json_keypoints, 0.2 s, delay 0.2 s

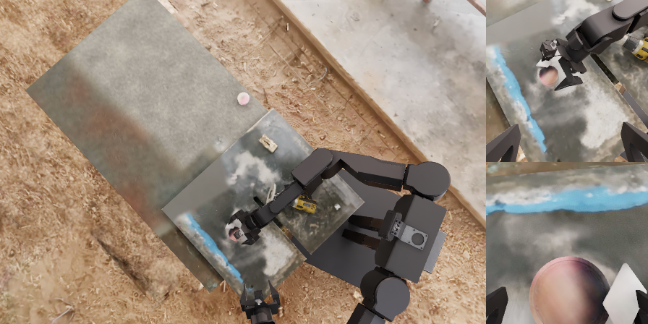R 517 262 54, 36 67 -65, 88 -48 0, 95. L 385 366 325, 41 -58 -71, -81 -58 0, 79. Camera 544 123 1492, 5 -10 -99, -90 -43 -1
{"right": {"points": [473.5, 182.3, 131.6, 466.7, 290.1, 53.9, 567.5, 234.7, 53.3]}, "left": {"points": [335.1, 434.7, 409.6, 344.5, 336.7, 325.0, 424.8, 394.6, 324.9]}}

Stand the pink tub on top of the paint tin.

{"right": {"points": [467.2, 174.4, 213.6, 474.0, 283.4, 137.0, 568.3, 215.2, 136.8]}, "left": {"points": [335.1, 434.3, 409.8, 344.2, 335.9, 325.1, 425.5, 394.8, 325.0]}}
